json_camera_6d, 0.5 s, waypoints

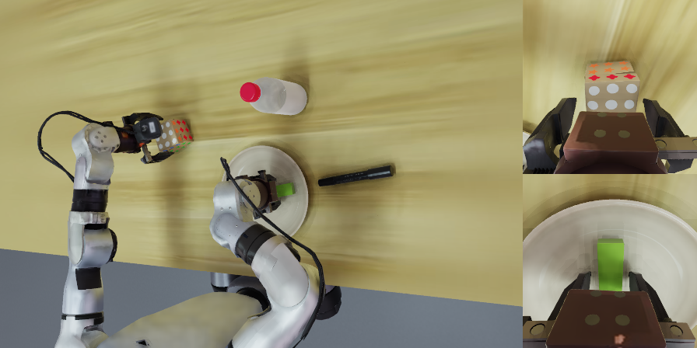R 26 34 873, 42 -4 91, 19 98 -5, 37. L -205 -79 949, 60 -13 79, -34 -94 10, 74. Camera 785, -49 7 -87
{"right": {"position": [0.026, 0.034, 0.873], "rotation": [0.888, -0.195, -0.416, 0.194, 0.980, -0.045], "gripper": 0.037}, "left": {"position": [-0.205, -0.079, 0.949], "rotation": [-0.729, 0.328, 0.601, -0.336, -0.936, 0.104], "gripper": 0.074}}

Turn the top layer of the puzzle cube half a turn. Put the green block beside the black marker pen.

{"right": {"position": [0.026, 0.034, 0.873], "rotation": [0.888, -0.195, -0.416, 0.195, 0.980, -0.045], "gripper": 0.010}, "left": {"position": [-0.203, -0.078, 0.952], "rotation": [-0.730, 0.325, 0.601, -0.333, -0.937, 0.104], "gripper": 0.030}}
